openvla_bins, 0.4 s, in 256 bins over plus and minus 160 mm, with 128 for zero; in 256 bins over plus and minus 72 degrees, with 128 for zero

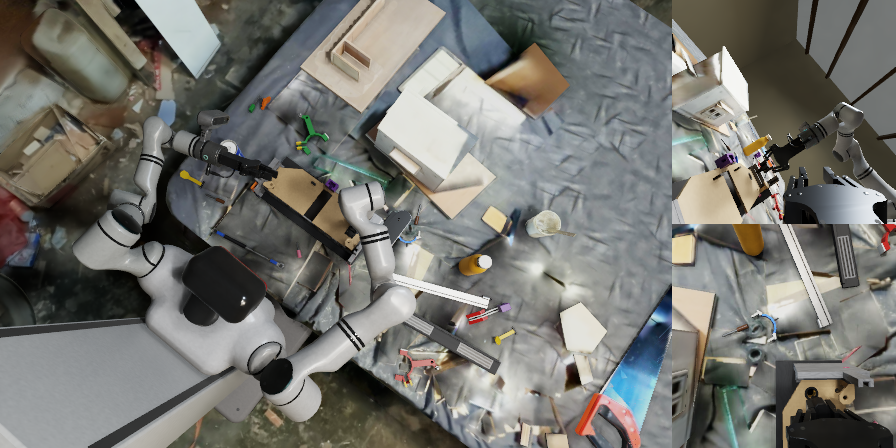R 57 6 1207, 0 18 98, -59 79 -15, 21. L -169 -125 1130, 92 36 -17, -28 29 -91, 29. Camera 1321, 0 -17 -98

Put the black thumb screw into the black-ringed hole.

128 128 128 129 113 48 0 128 128 128 128 128 128 115
